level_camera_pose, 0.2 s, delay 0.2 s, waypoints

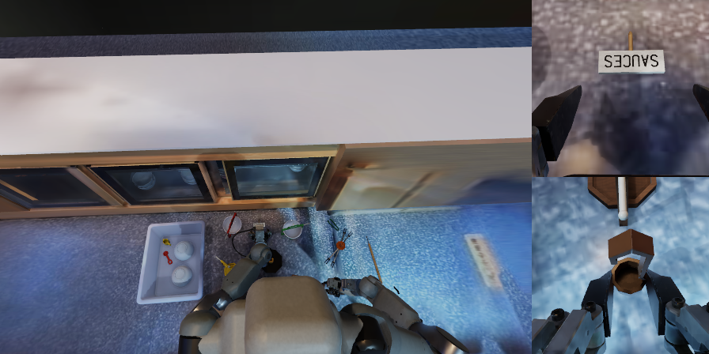R 308 1448 158, -55 83 11, 19 0 98, 25. L -27 1450 469, -4 76 64, 100 -1 7, 85. Camera 1508, 1 87 50, 100 -1 0
R577862290445583511519500598025 L493863367496576564600499507085

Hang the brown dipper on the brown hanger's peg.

R569865291444582511520500598000 L493862367496577564600500507086
